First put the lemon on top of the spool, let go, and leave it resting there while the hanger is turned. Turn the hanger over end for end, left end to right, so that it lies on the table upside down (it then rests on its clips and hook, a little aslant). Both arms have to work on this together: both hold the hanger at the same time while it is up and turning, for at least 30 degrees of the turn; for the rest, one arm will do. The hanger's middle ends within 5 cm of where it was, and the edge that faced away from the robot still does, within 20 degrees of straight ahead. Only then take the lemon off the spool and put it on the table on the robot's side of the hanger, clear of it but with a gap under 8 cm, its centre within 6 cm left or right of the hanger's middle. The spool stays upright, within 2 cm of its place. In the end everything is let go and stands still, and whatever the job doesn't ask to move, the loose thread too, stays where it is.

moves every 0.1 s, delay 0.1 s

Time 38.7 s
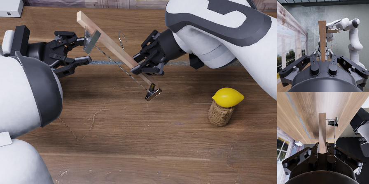C561 R497691375430571497502497400026e574592276 L469673376597476499499501400047e445606303

R500490507503500503490 L500497504
R500492505503500502490 L498498502
R499495504 L497499500
R498498502 L497499500
R498500501
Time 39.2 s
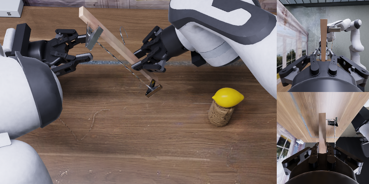C561 R498689376428570499501500400026e574592275 L469672377597475500500500400047e445606303

R498501500
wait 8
L504499499
L509497499
L518494499
L525492500
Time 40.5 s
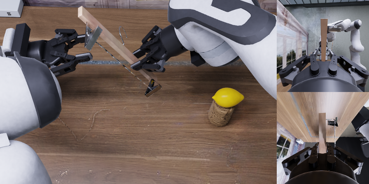C561 R497688376428569499501501400026e573592275 L470672377597474500500500400047e445606303

L527492500
L522493500
L518495500
L514496500
L512498501
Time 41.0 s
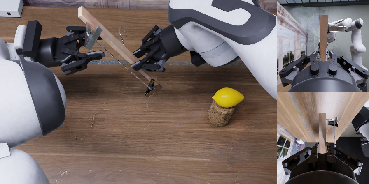C561 R497688376428569499501501400026e573592275 L478669376597475499499500400047e447603299

L512498501
L512498501
L510499501
L510499501
L510499501
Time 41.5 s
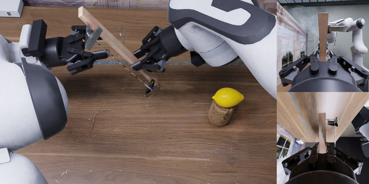C561 R497689376428569499501500400026e574592275 L481668376597474500500500400047e448602298

L508499501
L506500501
L504500501
L503500501
L502501501
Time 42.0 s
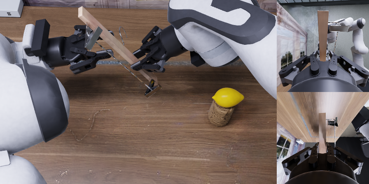C561 R497689376428569499501500400026e574592275 L483667376597475500500500400047e449602297

L502501501
L502501501
hold
hold
hold
hold
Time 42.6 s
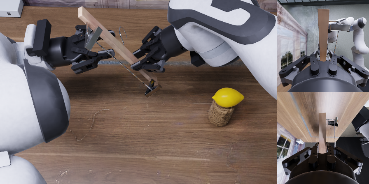C561 R497689376428569499501500400026e574592275 L484668376597475500500500400047e449601297

hold
L499500500501500500460
L499500500501500500460
L499500500501500500460
L500500500501500500468
L500500499501500500474
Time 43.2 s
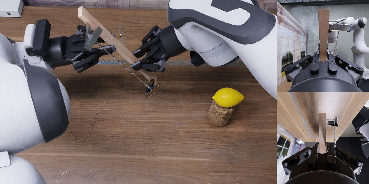C561 R497689376428569499501501400026e574592275 L483668377597475501501500400026e449601297

L500500499501500500474
L500500499501500500474
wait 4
R500500500499500502490 L501500499501500502490
R499501500499500504490 L502499499501500504490
R497502500499500509490 L504498499500500509490
R495504499499500514490 L506498499500500514490
R493505498497500519490 L508498498499501520490
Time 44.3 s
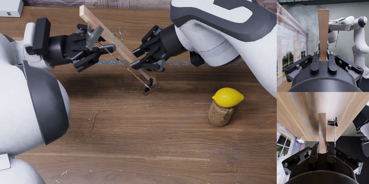C561 R497689377425566500501502400026e574592277 L484667377598478501501501400026e449600295

R492505496497499523490 L510498497498501524490
R490504496496499525490 L511497497497501527490
R490504495496499526490 L512497497497501528490
R489503495496499526490 L512498496497500528490
R489503495497499526490 L512500496497500527490
